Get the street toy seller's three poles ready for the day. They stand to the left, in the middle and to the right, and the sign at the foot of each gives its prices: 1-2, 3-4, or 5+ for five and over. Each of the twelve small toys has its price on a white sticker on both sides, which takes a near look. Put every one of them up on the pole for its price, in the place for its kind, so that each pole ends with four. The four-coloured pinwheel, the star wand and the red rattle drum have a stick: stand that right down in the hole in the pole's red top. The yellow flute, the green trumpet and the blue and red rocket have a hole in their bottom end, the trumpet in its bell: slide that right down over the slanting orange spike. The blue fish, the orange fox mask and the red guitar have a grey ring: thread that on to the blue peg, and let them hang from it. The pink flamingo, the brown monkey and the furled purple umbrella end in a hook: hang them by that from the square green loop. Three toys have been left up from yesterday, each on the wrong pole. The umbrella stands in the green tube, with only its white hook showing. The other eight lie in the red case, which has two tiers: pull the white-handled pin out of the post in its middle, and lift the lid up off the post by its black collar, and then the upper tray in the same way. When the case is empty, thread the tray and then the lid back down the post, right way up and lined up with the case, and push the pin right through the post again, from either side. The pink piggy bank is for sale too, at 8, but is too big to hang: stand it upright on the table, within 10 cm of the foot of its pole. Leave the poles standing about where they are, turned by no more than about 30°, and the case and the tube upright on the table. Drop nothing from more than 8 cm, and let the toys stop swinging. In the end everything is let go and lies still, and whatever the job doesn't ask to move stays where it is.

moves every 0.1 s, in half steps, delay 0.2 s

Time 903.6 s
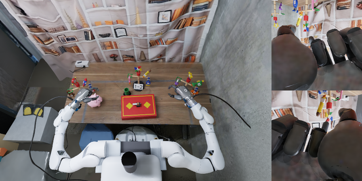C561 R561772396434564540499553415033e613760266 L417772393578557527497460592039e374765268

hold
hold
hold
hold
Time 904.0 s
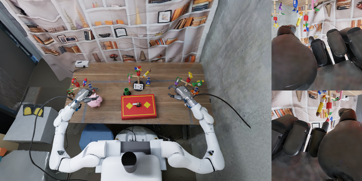C561 R561772396434564540499553415033e613760265 L417772393578557527497460592039e374765268

hold
hold
hold
hold
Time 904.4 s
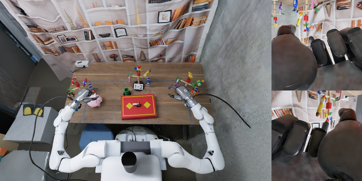C561 R561773396434564540499552415033e613760265 L417772393578557527497460592039e374765268

hold
hold
hold
hold
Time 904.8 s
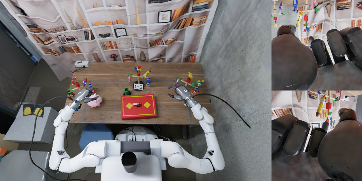C561 R561773396434564540500553415033e613760265 L417772393578557527497460592039e374765268

done
